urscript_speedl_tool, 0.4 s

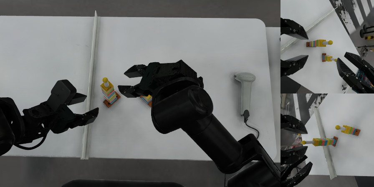R -45 907 334, -60 77 24, -39 -1 -92, 40. L -162 964 276, 46 76 45, 70 -1 -71, 51. Camera 1155, 0 95 31, 100 0 0

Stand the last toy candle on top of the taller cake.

speedl(in_tool([0.021, -0.017, -0.041, 0.01, 0.00, 0.00]), a=5) # right
rq_move(150) # right
speedl(in_tool([0.000, 0.000, 0.000, 0.00, 0.00, 0.00]), a=5) # left
rq_move(119) # left
